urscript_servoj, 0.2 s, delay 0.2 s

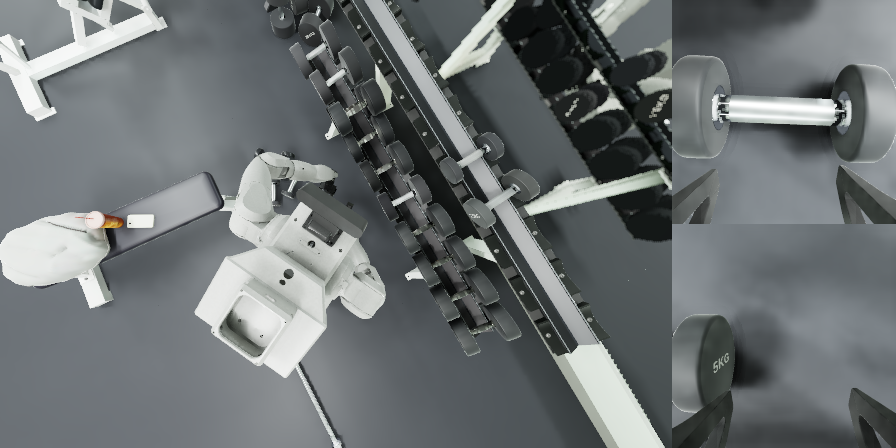R joints 0 -21 61 78 -54 -14 -41, 332 -9 188, 49 8 -87, 14 -99 -2, 71. L joints 36 33 -91 -63 -45 -39 49, 363 186 188, -35 -3 -94, -14 99 3, 72. Torso joints -591. Base. Camera 63 -40 1708, 11 3 -99, 56 -83 4
servoj([-0.0050, -0.3741, 1.0581, 1.3545, -0.9463, -0.2394, -0.7107]) # right
rq_move(54) # right
servoj([0.6317, 0.5786, -1.5848, -1.1020, -0.7927, -0.6891, 0.8589]) # left
rq_move(52) # left
set_torso([-0.591])
set_base([0.000, 0.000, 0.0000])

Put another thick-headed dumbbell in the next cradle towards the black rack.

rq_move(51) # right
rq_move(49) # left
set_base([-0.004, 0.020, -0.0118])
